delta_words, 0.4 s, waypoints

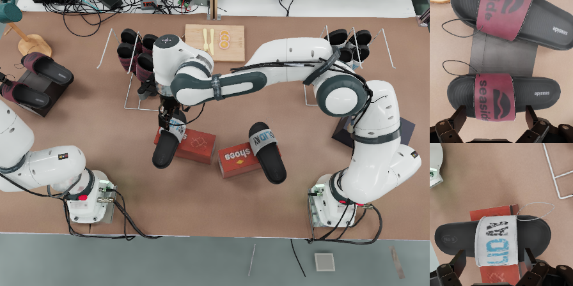R -163 888 394, -9 96 -27, 35 28 89, 85. L -908 932 588, 27 96 -9, 92 -29 -26, 89. Camera 1108, 0 95 33, 100 -1 0

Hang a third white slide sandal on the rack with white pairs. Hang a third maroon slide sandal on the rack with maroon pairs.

R left 8 down 29 near 5 cw 1 tipleft 1 open 1 L right 6 down 30 away 3 tipaway 1 open 1
